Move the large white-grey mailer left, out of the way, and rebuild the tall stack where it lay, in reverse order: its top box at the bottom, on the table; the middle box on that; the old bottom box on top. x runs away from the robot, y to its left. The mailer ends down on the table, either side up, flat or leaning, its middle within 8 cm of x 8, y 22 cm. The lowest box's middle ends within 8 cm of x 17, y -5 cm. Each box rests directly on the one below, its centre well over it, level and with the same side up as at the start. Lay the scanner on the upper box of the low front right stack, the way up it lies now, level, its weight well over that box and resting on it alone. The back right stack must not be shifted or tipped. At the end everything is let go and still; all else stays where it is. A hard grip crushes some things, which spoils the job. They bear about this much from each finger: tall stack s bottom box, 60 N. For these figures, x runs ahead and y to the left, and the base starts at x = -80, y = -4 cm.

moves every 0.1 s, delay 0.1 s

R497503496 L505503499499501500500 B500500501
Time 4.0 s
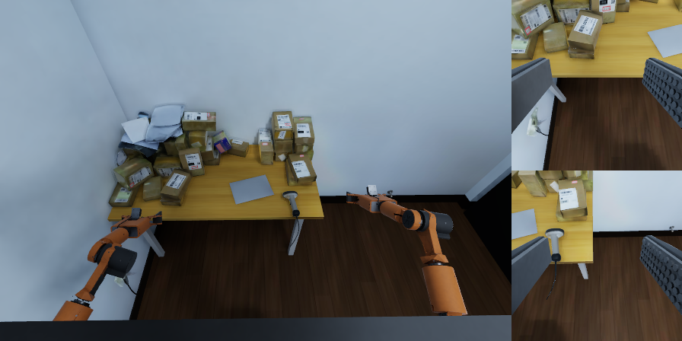C548 R599692393500568574600500500072e604648254 L400703377498567574600501502072e396650238 E500548

R495511489 L508505497499503501500
R495512488 L509506497499503501500
R495512488 L509507497499503501500
R494512488498500500500 L510506497499503501500
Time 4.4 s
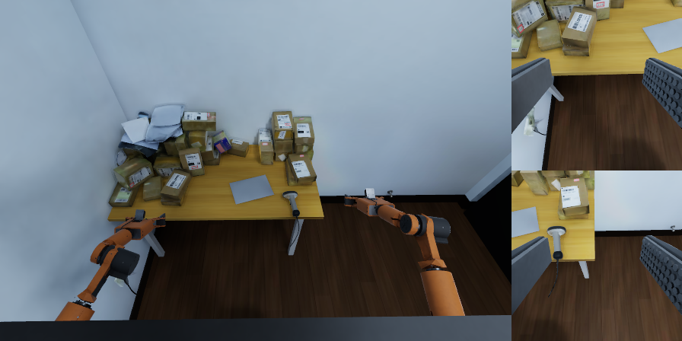C548 R597694390500567574600500500072e603648252 L404705376500568574600501498072e396650237 E500548

R494512488 L510506497499503501500
R494512488 L510506497499503502500
R494512487497500500500 L509507497499503502500
R496511489 L507505498499503501500
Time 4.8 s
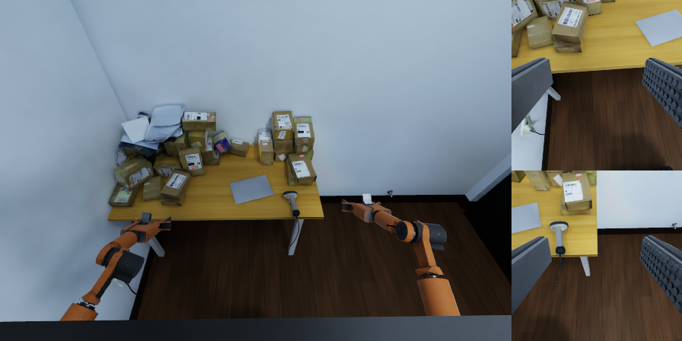C548 R594697387500568574600500500072e601649249 L408707375503569572600502494072e397650237 E500548

R496511489 L507505498499503501500
R494512488 L509506497499503501500
R494512488 L510507497499503501500
R494511488 L510506497499503501500
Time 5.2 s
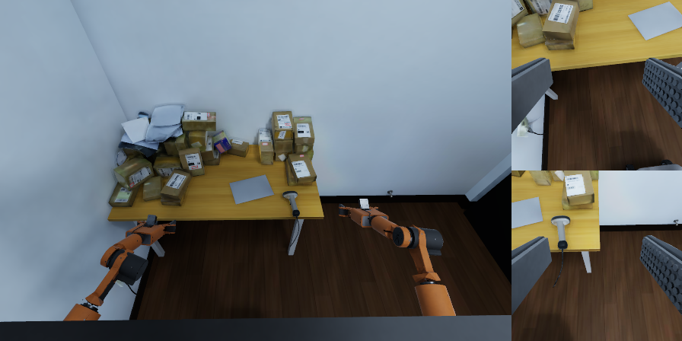C548 R592700383500569573600500500072e599649246 L413710373505570571599503490072e397650237 E500548

R494512487 L509506497499503501500
R494512487 L509506497499503501500
R495512487497500500500 L510506497499503501500
R496510490 L507505498
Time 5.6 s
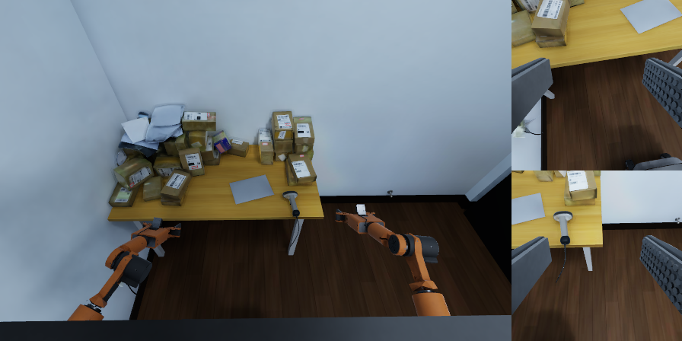C548 R589702379500569573600500500072e598650242 L417713371508571570599503485072e397650237 E500548

R496510491 L507505498499503501500
R495512488 L509506498499504502500
R494512487 L509507497499503502500
R494512487 L510506497499503501500
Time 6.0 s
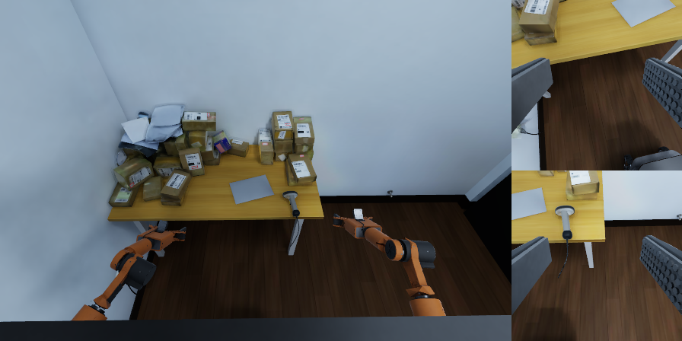C548 R586705376500570572600500500072e596650239 L423717369511573567598503480072e397650238 E500548

R494512487 L510506498499503501500
R494512488498500499500 L509506498499503501500
R495511488 L509506498499503501500
R496510489 L507505498
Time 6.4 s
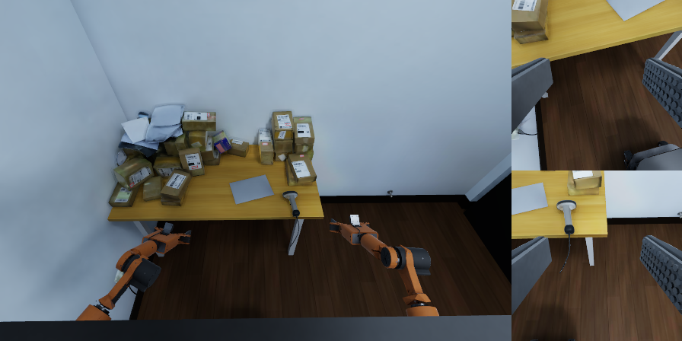C548 R583708372500570571600500500072e593650235 L427719368513574566597504476072e397650238 E500548

R496511489498500500500 L508505498499503501500
R495511488 L510506498499504501500
R494512487 L509505498500503501500
R494512487497500500500 L509506497499503501500
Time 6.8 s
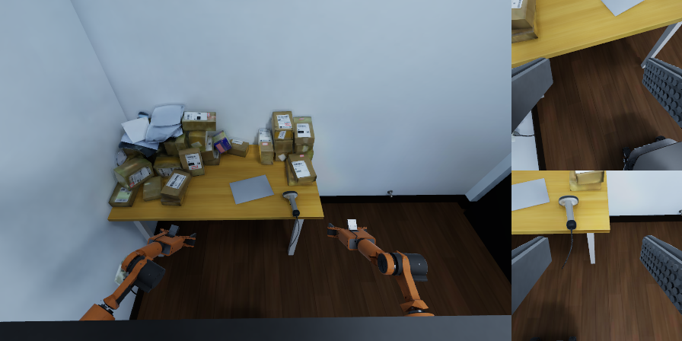C548 R581711368500570571600500500072e592650232 L432722367516575564596503472072e398651239 E500548

R494512487 L510507497499503501500
R494511488 L510506498499503501500
R494512487 L510506498499503501500
R496511489 L507504499500503501500
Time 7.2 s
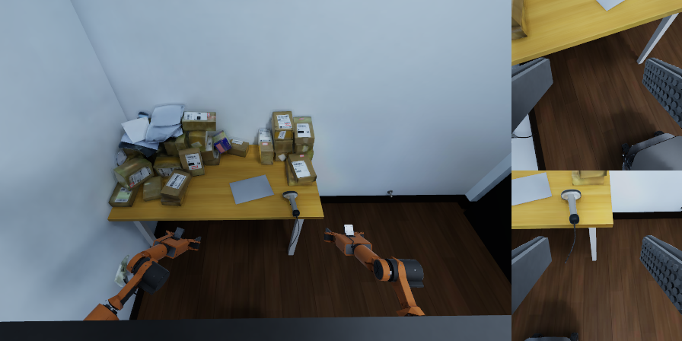C548 R578713365500571570600500500072e590650229 L437725365518576562595503468072e398651240 E500548

R496510489 L507505498499503501500
R495511488 L509506498499503501500
R494512487 L510506498499503501500
R494512487497500500500 L510506498499503502500
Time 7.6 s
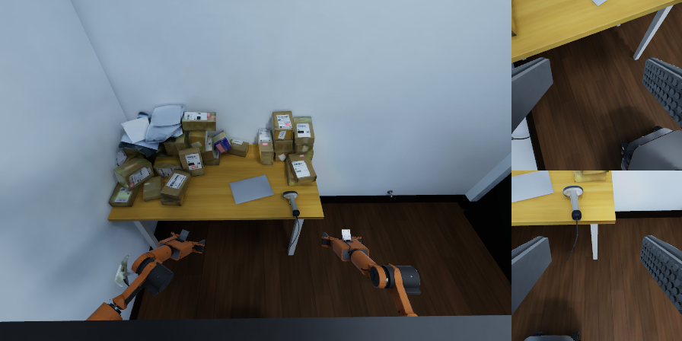C548 R575715362500571571600500500072e588650226 L441727363520577560593503464072e399651241 E500548

R494512487 L510506498500503502500
R494511487 L510506498499504501500
R494512486 L509506498499504501500
R495511489 L507504499
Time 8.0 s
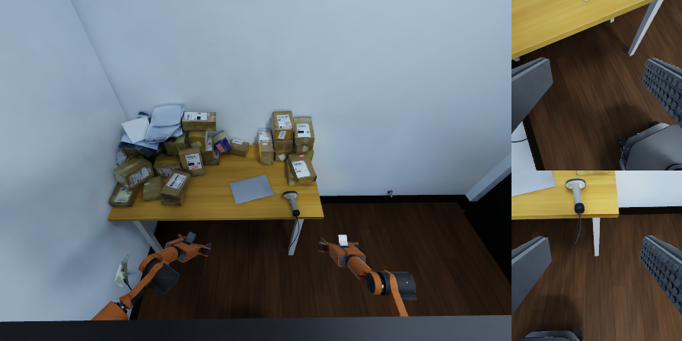C548 R572719357500572570600500500072e586649223 L447731362523579557591503459072e400651243 E500548

R496511489 L507505498499502501500
R495511487 L509506498499503501500
R494511486498499499500 L510506499499503501500
R494512487 L510506498499503501500
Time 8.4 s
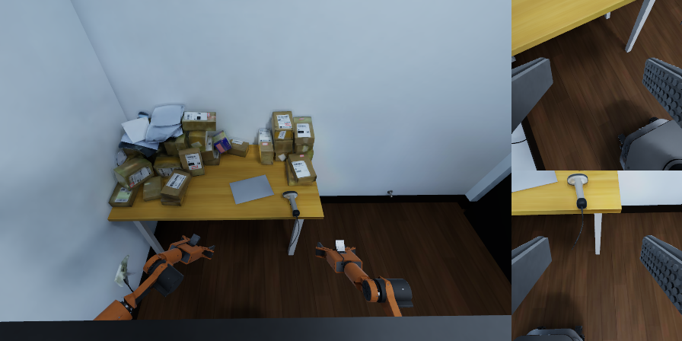C548 R570721354500572570600500500072e584649221 L450733360524580555590503456072e401651244 E500548

R494512487498500500500 L510506498500504501500
R494511487 L510506498499504501500
R494511487 L509506498499503501500
R496511489 L507505499
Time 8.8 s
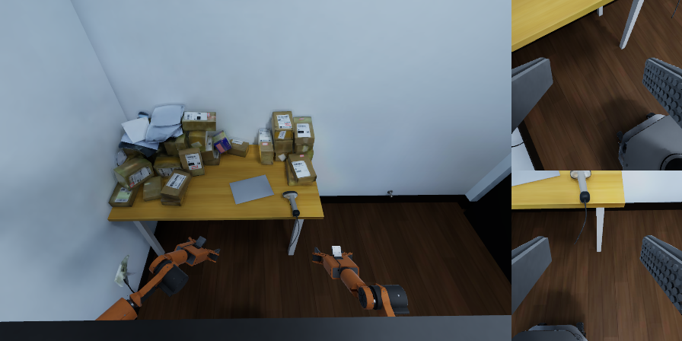C548 R567724350499572569600500501072e582648218 L456736359527581552587503451072e402650247 E500548

R496511488497500500500 L508505498499503501500
R494511487 L510506498499504501500
R494511487 L509506499500503501500
R494512486 L509506498499503501500
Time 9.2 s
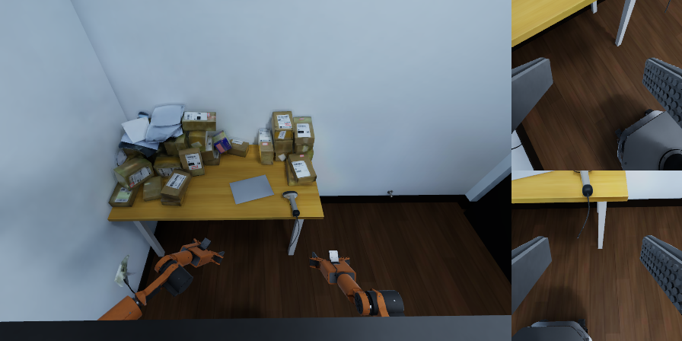C548 R564727347499573568600501500072e580647216 L460739357528582550585503448072e404650249 E500548

R494512487 L510506498499503501500
R494512487 L510506499499503501500
R494511487 L510506498499504501500
R496510488497500499500 L507505499500503501500
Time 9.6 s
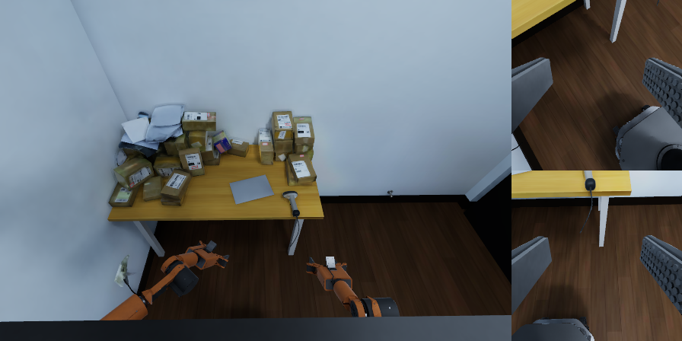C548 R561730343499573568600501500072e578646213 L465742355530583547583502444072e406650251 E500548

R496510488 L507505499500502501500
R494511487 L510505498499503501500
R494512486 L511506498499504501500
R494511487 L510506499499503501500
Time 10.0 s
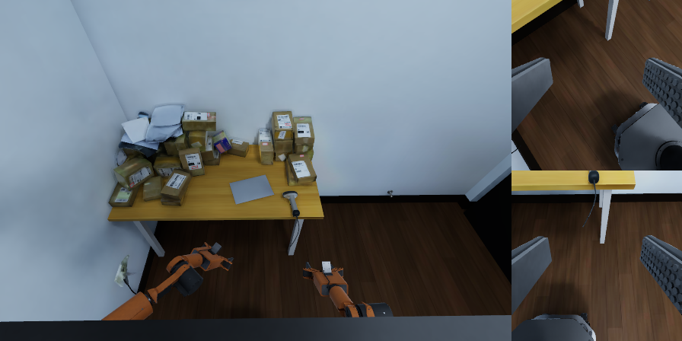C548 R558732339499574567600500501072e575645211 L470745354531584544580502440072e407650253 E500548

R494511487 L509506499499503501500
R494511487 L509505499500503501500
R495510487498500500500e501499496 L508505499500503501500
R496509488e503500497 L508505498e498498510
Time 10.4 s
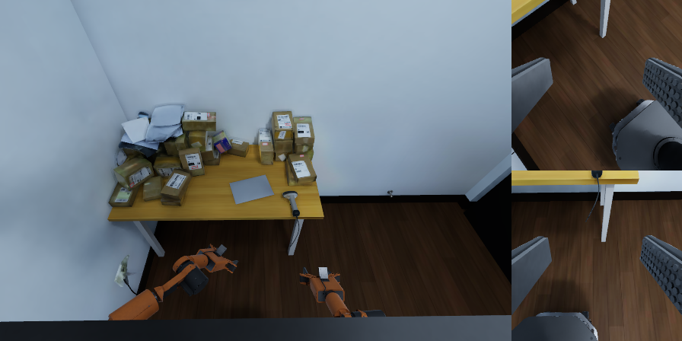C548 R556735336499574567600500500072e573644209 L475748352533585541578501437072e409649256 E500548

R498508491 L505502500500502501500e496498509
R498508491 L503502501500503501500
R497508491 L504503501
R497508491498499500500 L504503500500502501500
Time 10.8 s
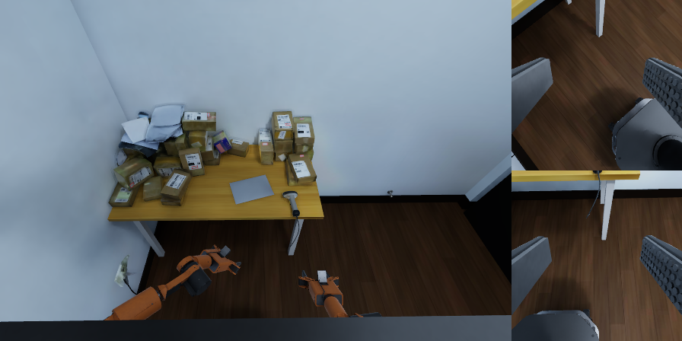C548 R554737333500574567600500500072e573644208 L478749351534585540576501435072e409648259 E500548

R498508491 L504502500
R499508492 L503502501500501500500
R498507492 L503502500500502500500
R499506492 L503502501
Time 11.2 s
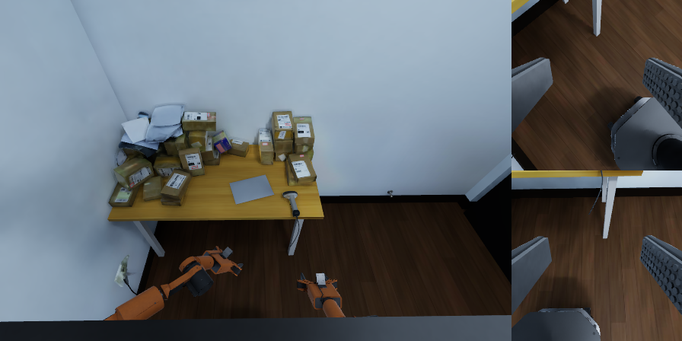C548 R553738332499575566600501501072e573644207 L480751351534586539574500433072e411648260 E500548

R499507492 L503502501500501501500
R499507493 L503502500e498498508
R498506493 L502502501500501501500e497498509
R498506492498500499500 L502501501500502501500
